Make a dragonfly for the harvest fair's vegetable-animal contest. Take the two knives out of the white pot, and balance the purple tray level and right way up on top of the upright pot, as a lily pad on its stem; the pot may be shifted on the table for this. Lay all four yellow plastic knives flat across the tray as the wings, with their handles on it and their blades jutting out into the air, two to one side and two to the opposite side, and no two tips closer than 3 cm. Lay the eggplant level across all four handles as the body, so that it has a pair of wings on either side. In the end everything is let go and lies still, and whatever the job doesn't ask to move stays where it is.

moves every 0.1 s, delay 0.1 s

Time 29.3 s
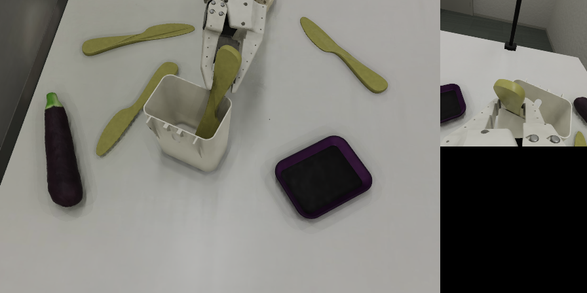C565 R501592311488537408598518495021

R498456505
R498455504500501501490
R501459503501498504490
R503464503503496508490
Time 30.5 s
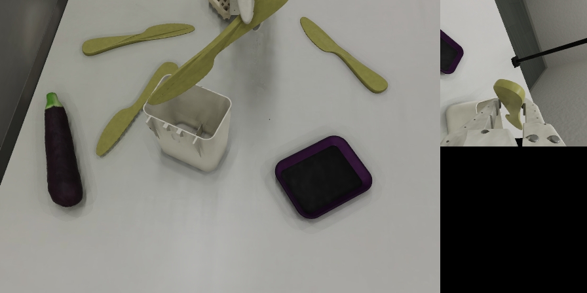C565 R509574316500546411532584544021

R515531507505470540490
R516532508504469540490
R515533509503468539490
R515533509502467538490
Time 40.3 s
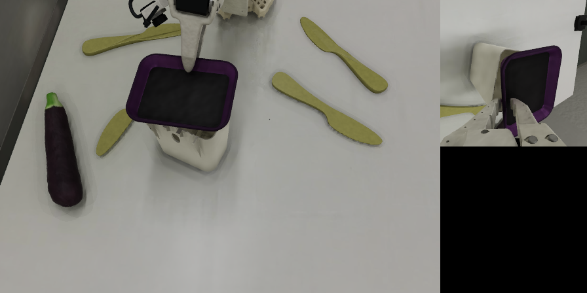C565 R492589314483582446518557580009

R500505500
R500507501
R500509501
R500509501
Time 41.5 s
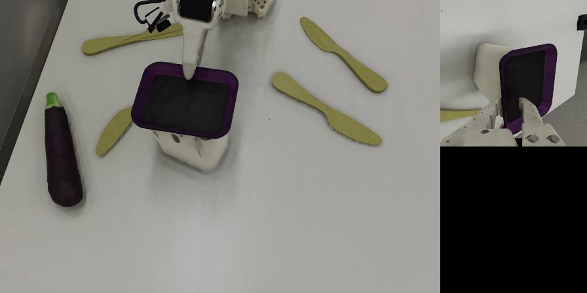C565 R493593317483582445518557580018

R488487518508485516505
R477487519513476525505
R473495520516472526507
R473502520520470525505
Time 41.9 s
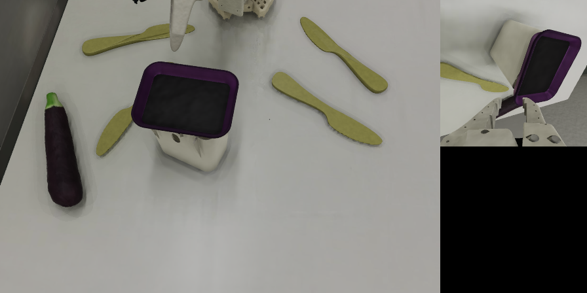C565 R487589325475584453481544588023

R478514516519472520506
R482524512517474515500
R487540507515478510500
R492551503514481505500
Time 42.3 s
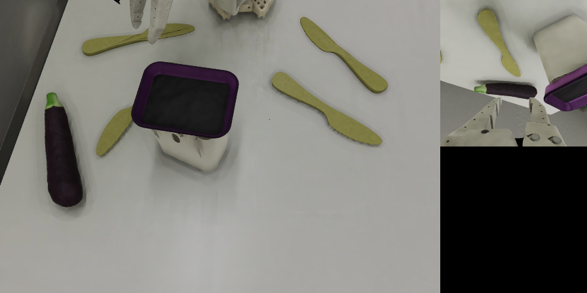C565 R477594330466585460437511577029

R497553501513483502500
R500551499510486500500
R501538500508491499500
R503525502506493498500
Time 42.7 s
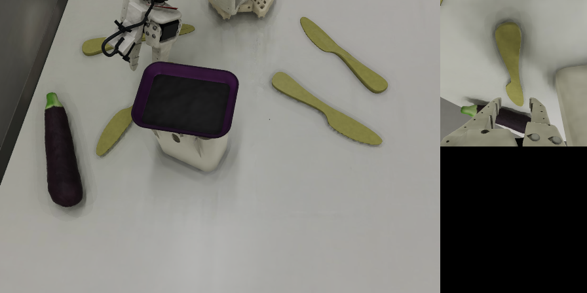C565 R475613329468588464422497563029

R502512501503496499500
R503507502503498499500
R503504501
R503504501
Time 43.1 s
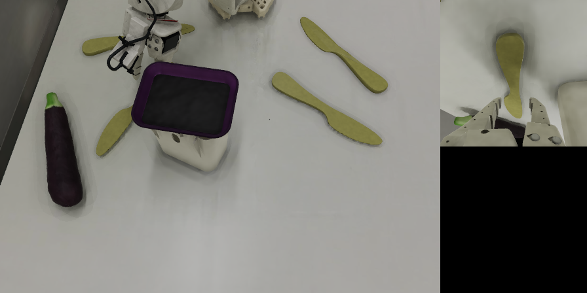C565 R475616329469589465420496560029

R502504502
R502504502
R502503501
R501502501
hold
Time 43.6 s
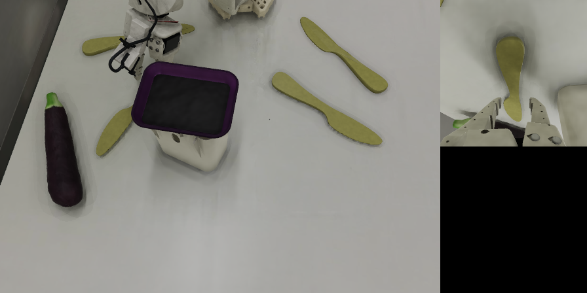C565 R475617330470589467420495560029

hold
hold
R500502500
R499504499
R499508498
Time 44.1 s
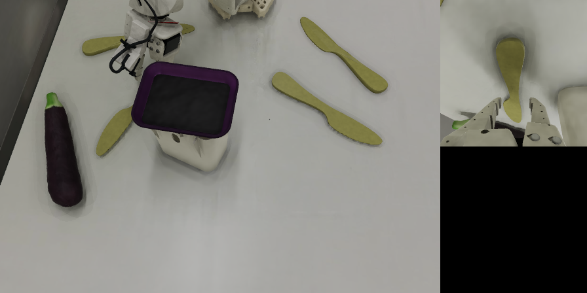C565 R475618330470589467420495559029

R499510497
R499510496500499500500
R498510496
R500506497500499500485
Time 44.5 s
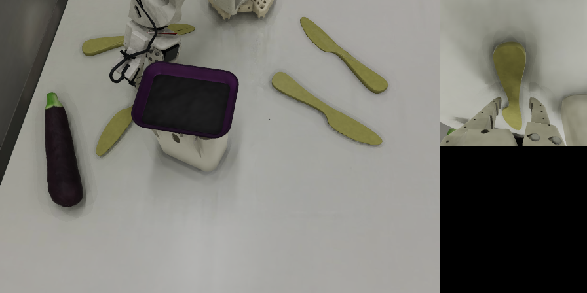C565 R474622329470590467420495559029

R501501497500498500485
R500499497499499501476
R499498497499499501482
R499496497499499501482
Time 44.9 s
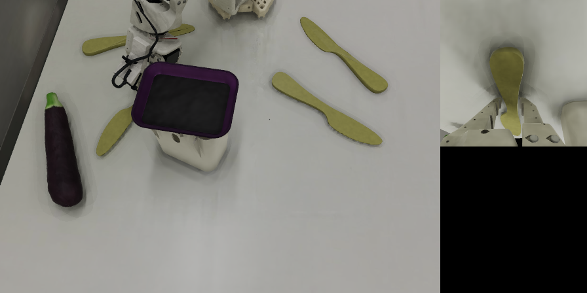C565 R474623328471590467419495559019

R500494497499500501482
R499485497
R499479497
R499467496497501501490
R498456496496502502490
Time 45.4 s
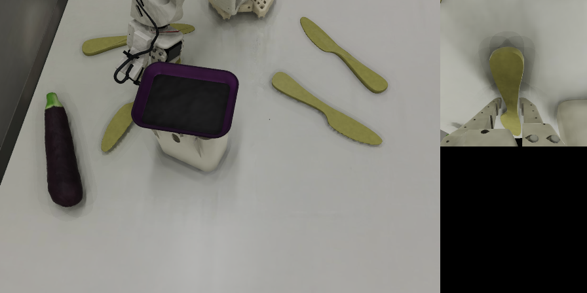C565 R476620330474592471419496558019

R498446496495502503490
R500441497494502503490
R503446492494499503490
R505453487495497502490
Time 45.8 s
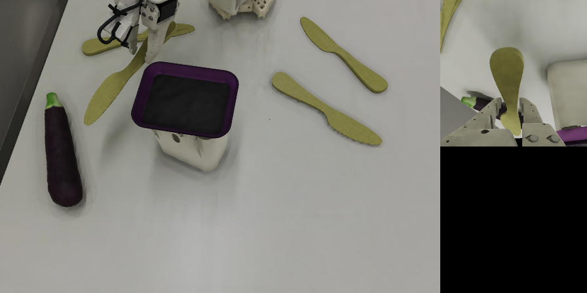C565 R476600329473591469419496558019

R510465478497492500490
R515475471498488500490
R524486464499484499490
R530492459499481499490
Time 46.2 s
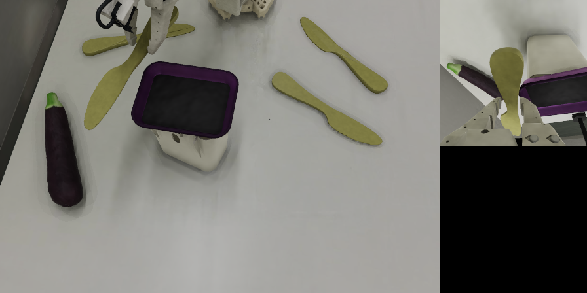C565 R481588320478590462411497546019

R532497464500482499490
R531498470500485499490
R522498480499490500490
R514497488498494500490
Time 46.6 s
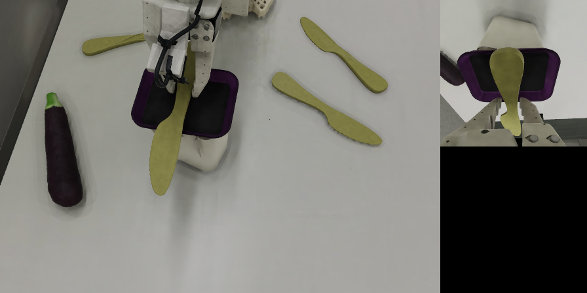C565 R493588306489591459403498522019

R507496495
R503496498
R501496500
R501496500
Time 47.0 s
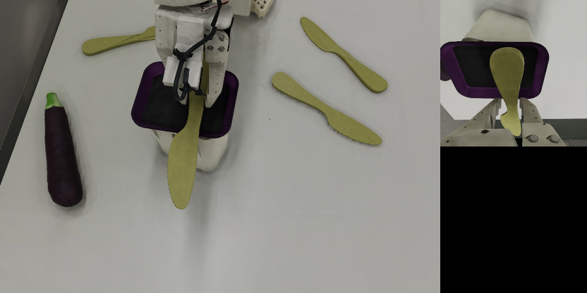C565 R496588304491591459402498518019

R501496500
R501496500
R501496500
R500497500
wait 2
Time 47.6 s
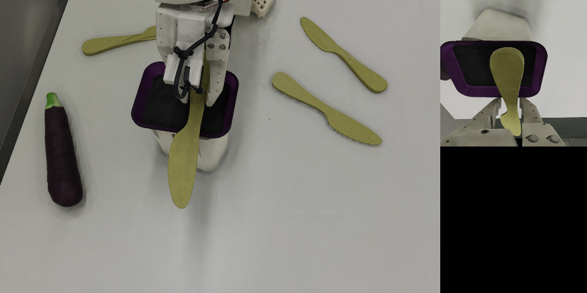C565 R496587303491590458402498519019

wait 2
R499501500
R498502500499501500490
R497506501498502500490
R496510502498502500490
R497511503499502500490
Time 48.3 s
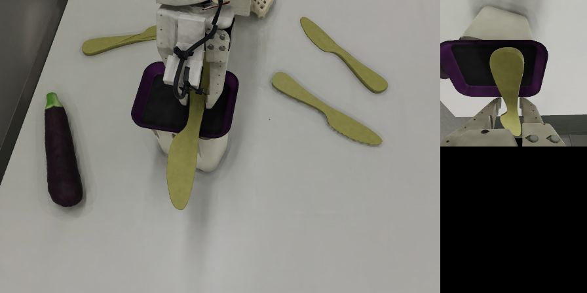C565 R496588303490589456402499519019

R498510502499502500490
R498507502500502500514
R498505502501501500507
R498502502500501500505
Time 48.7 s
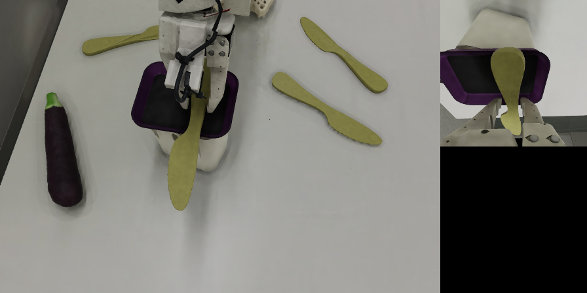C565 R496591304490588454402499521023

R499501502501501500500
R502495502
R504489503501500499500
R513488510500499498500
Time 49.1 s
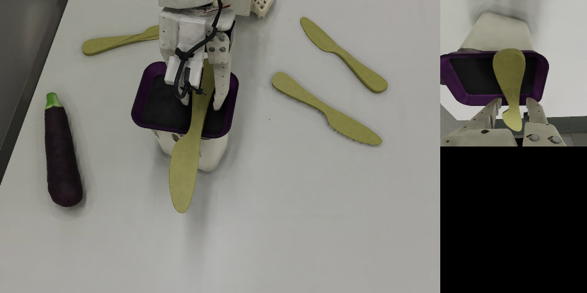C565 R496589305490589455402500522026

R521490517500499496500
R530496523500496496500
R534505526501494495500
R537512525502490496504
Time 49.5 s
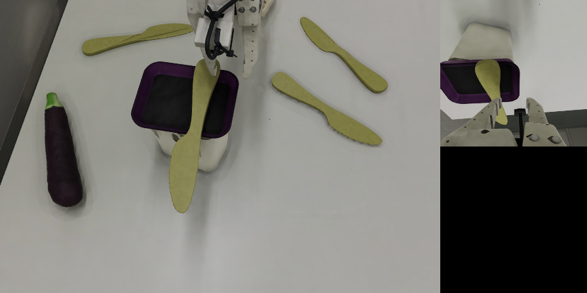C565 R505585312496589454402505519026

R539517523502486496500
R541526523502482497500
R543531523502479498500
R542536527504476499500
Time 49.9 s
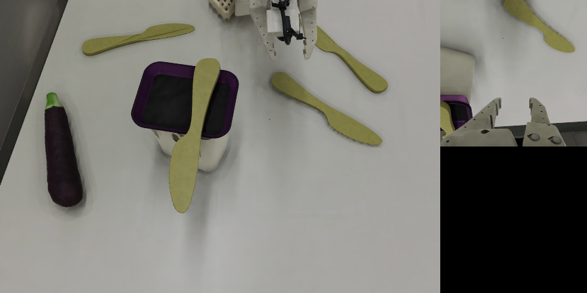C565 R522592321510589455401511498029

R541538529504475500500
R537539533504475501500
R533540537504475501500
R525536536504478501500
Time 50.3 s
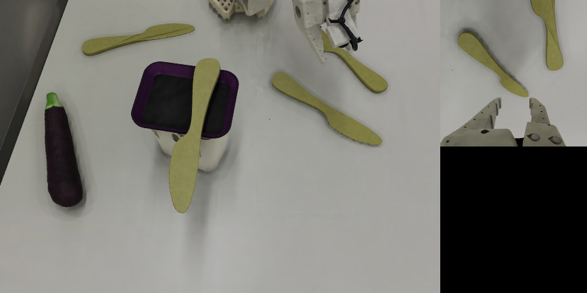C565 R540606332526590465408513463029

R518533534504480502500
R511524524503486502500
R504517517502491503500
R500510509501496502500
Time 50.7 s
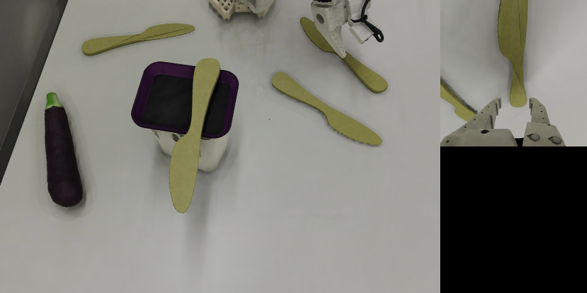C565 R549616343535590474420514442029

R497506505
R497505503
R496505502
R496504502
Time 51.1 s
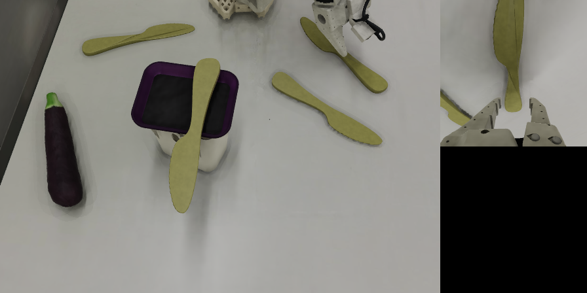C565 R549616344535590475421514441029

R497504502
R498503501
R499502501
hold
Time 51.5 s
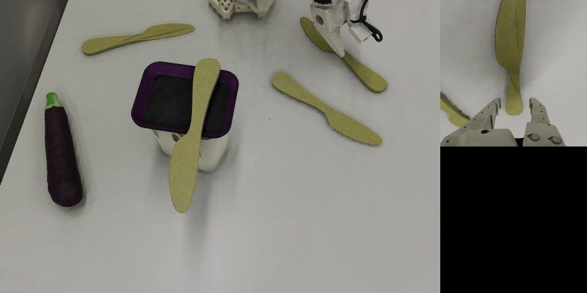C565 R549617345535591475421514441029

hold
hold
R500502500
R500504500
R501509499
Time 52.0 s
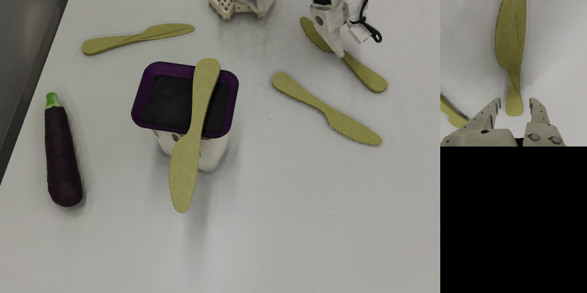C565 R549618344534591476421514441029

R502512498
R502512500
R503510500500499500500
R503506500500499500480
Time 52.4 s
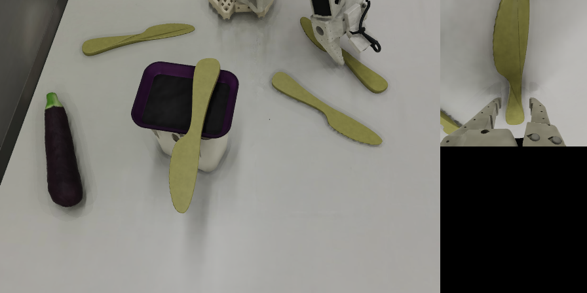C565 R550622344535590475421514440029

R503501501500499500480
R503499500500499500478
R502499500500499500484
R501496500500499500484
